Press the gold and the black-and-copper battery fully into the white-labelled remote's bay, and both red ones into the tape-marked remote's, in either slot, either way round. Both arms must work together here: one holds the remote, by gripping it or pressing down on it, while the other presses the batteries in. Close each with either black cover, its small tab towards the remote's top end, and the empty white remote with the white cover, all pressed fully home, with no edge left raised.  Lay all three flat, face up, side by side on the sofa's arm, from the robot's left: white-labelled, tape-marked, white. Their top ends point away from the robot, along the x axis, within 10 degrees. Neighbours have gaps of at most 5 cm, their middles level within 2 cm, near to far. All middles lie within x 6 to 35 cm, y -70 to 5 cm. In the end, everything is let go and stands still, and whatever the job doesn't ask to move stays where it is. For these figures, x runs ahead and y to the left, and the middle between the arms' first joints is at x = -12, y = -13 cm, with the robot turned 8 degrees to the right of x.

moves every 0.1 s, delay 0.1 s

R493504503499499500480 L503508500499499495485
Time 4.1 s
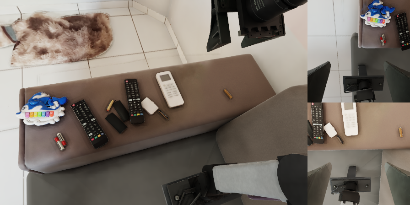C562 R551570324487588545596500527087 L420570285488588547596498529087

R486508506498498501480 L506516500497497490485
R466521513495496501489 L519534500493493475491
R448531519493494501500 L530547501491489462500
R433542516491494501500 L540552500488483451500
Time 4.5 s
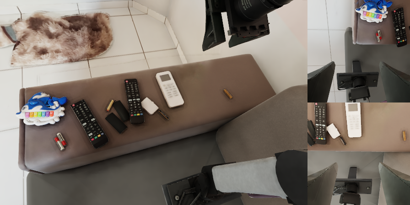C562 R545573326485589542595502531067 L422577284498592540593487534072

R429546512490496500500 L547548499488479445500
R427547501490497499500 L550534499488475443500
R427547496491497498500 L549523501488472442500
R428549486492498497500 L544511504488470443500
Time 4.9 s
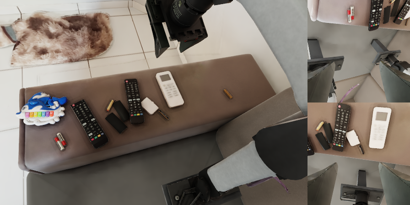C562 R520589330481593530591505542067 L435595280540588526565453559072

R430550481493498497500 L539504507487468443500
R434550472494498496500 L531496510487466445500
R436551467495498495500 L524491512486465445500
R441552459496498494500 L513486515485464447500
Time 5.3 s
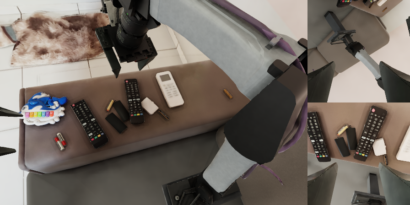C562 R495606323482596521587506550067 L447601278574561530510446583072

R444553455496498494500 L505485517485463448500
R453550453497499494500 L498485516488468456500
R459547454498499494500 L493486515490473464500
R473534465500501496500 L491487514496481477500
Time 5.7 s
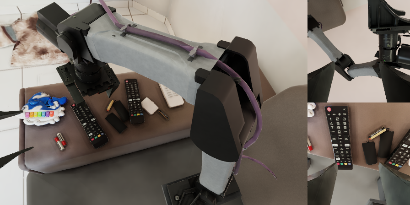C562 R476623308486598514582503556067 L451600280583529548460471587072

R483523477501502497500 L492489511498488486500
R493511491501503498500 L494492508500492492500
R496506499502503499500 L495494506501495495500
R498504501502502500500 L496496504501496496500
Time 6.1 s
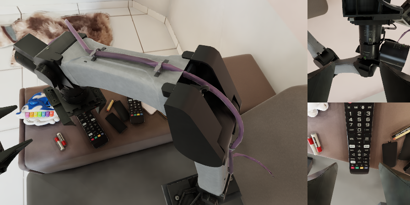C562 R471630300490599513582501557067 L450598282580520556448480583072

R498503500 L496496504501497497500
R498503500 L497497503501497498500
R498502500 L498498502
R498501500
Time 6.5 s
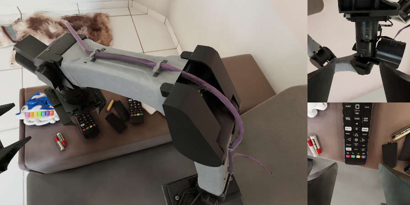C562 R471631300490598514583501556067 L449597283579518558445481581072

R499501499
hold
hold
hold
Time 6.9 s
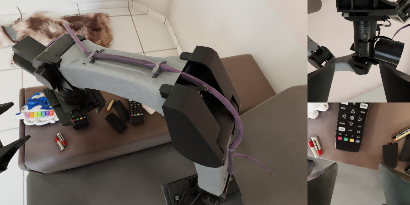C562 R470631300490598515583500556067 L448597283579517559444482581072

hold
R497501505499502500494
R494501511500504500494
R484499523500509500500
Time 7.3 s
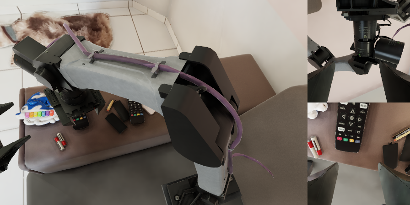C562 R470632300490598515583500556063 L448597283579517559444482581072

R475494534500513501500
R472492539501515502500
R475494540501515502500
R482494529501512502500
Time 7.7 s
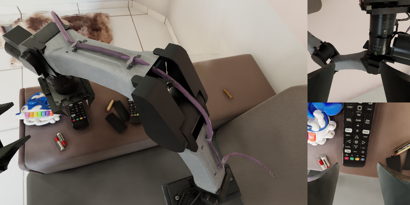C562 R462633308493599515588499547061 L448597283579517559444482581072

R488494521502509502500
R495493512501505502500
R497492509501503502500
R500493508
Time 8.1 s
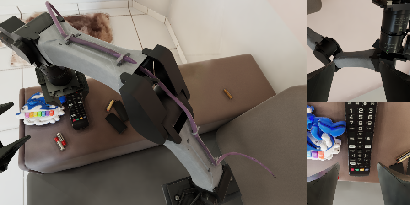C562 R458633313493599516592500540061 L448597283579517559444481581072

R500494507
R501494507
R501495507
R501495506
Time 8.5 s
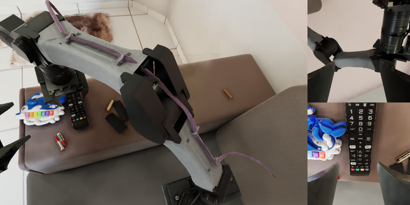C562 R458632313493598516592500539061 L448597283579517559444481581072

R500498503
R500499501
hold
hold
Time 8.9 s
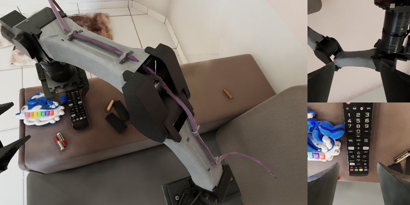C562 R458631315493598517592500538061 L449597283579517559444481581072

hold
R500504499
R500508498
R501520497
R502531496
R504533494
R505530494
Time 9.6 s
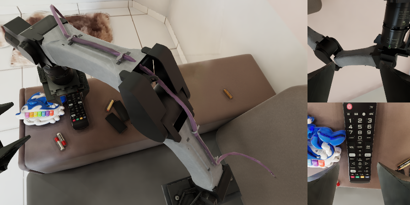C562 R458636315492598517592501538061 L449597283579517559444481581072

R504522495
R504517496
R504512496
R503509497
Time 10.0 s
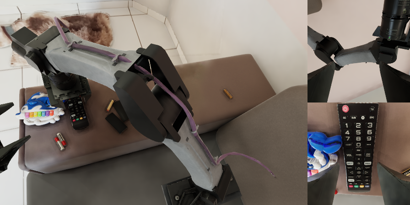C562 R458641315492598517593501538061 L449597283579517559444481581072

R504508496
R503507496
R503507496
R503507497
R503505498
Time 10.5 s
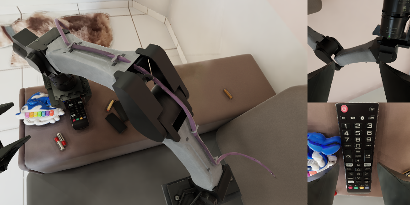C562 R459643315493598517593500538061 L449597283579518559444481581072

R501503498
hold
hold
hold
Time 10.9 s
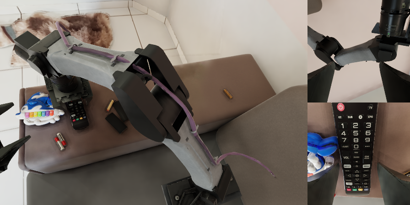C562 R459644314493598516593500538061 L449597283579518559444481581072

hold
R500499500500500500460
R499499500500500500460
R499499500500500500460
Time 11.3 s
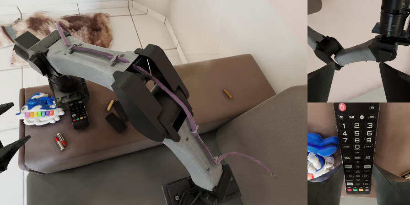C562 R459644314493598516593500538044 L449597283579518559444481581072

R499499500500500500460
R499491500500500500460
R499483500
R498466501
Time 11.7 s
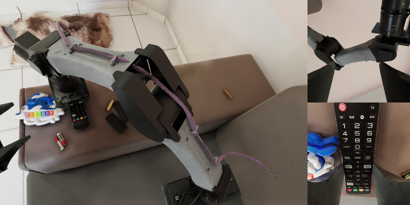C562 R460644314494599516593499538044 L449597283579518559444481581072

R495451503501500503490
R493445502500492508490
R494444499498483513490
R498439490496466521490
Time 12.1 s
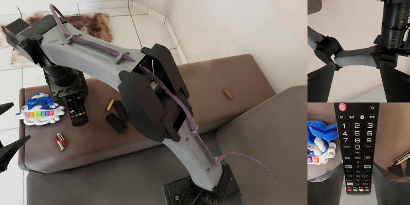C562 R460635313495599514592499540044 L449597283579518559444481581072

R499426485496452530490
R502423480500442536490
R504429476503436539490
R505440471508433539490
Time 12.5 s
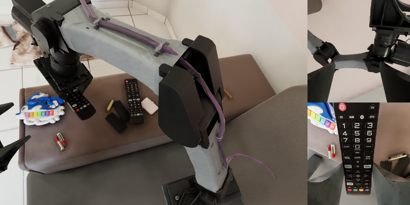C562 R461618310467594504566520572044 L449597283579518559444481581072

R505447469512433541490
R504450468517435544490
R504449467520437547490
R503450466523442548490
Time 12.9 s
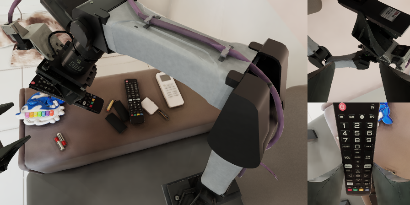C562 R464607304439578484504524597044 L449597283579518559444481581072

R503451466525446550490
R502458470521458542490
R501464476516468534490
R499471483510480523490
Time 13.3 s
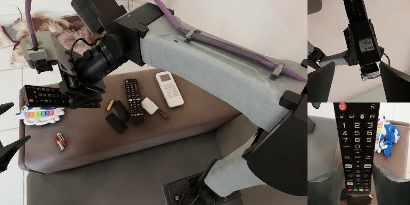C562 R466599297425556465455495589044 L449597283579518559444481581072

R500476488506487516490
R500478491503492512490
R501479492502494510490
R502480493501496508490
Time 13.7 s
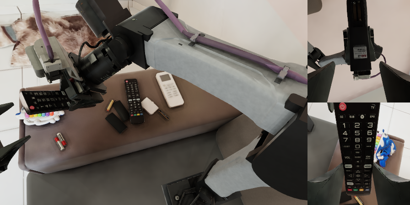C562 R465598295424550460447486584044 L449597283579518559444481581072

R502480493501496508490
R501483495501497507490
R500491496500498504490
R500498498
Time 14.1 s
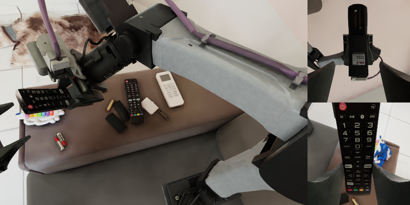C562 R466593294422546458446481582044 L449597283579518559444481581072

hold
hold
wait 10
L504497501
L508495502500501501500
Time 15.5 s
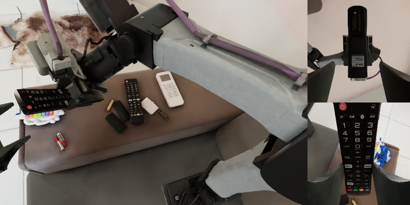C562 R466592293421545458445481581044 L449597283579518559444481581072

L515487505
L521480508
L523474510496499495500
L522471511493498491500
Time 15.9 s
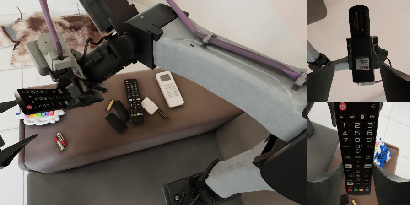C562 R466592293421545458445481581044 L453595284578522559448469580072

L520472510490498486500
L519474508487498484500
L514481506486499484500
L511485503487499485500
